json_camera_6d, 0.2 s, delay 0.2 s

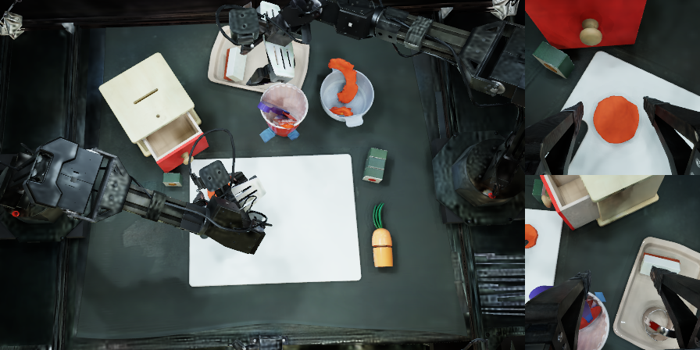R -29 -214 958, -60 30 74, -17 -95 25, 61. L -101 22 1030, -38 -43 82, 84 -52 12, 61. Camera 1053, -1 -24 -97
{"right": {"position": [-0.029, -0.214, 0.958], "rotation": [-0.784, -0.025, -0.620, -0.168, -0.953, 0.252], "gripper": 0.061}, "left": {"position": [-0.101, 0.022, 1.030], "rotation": [-0.382, -0.738, -0.556, 0.844, -0.524, 0.115], "gripper": 0.061}}

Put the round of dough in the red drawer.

{"right": {"position": [0.043, -0.216, 0.948], "rotation": [-0.784, -0.058, -0.618, -0.120, -0.963, 0.242], "gripper": 0.062}, "left": {"position": [-0.088, 0.035, 1.039], "rotation": [-0.397, -0.760, -0.514, 0.849, -0.517, 0.108], "gripper": 0.062}}
